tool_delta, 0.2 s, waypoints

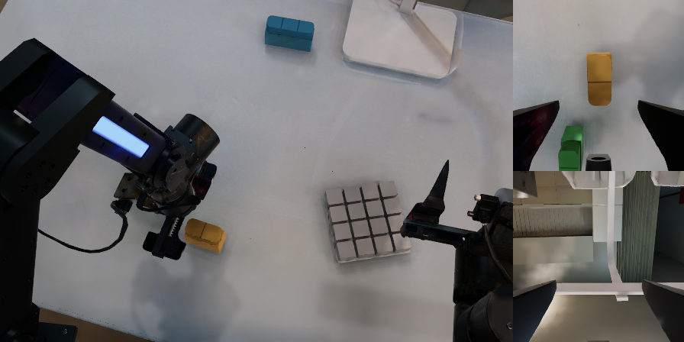R 255 585 240, 20 7 98, -98 -2 20, 84. L -107 875 287, 10 99 -4, -33 0 -94, 84. Camera 956, 0 92 39, 100 0 0

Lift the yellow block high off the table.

R500500500 L499499517501500500492
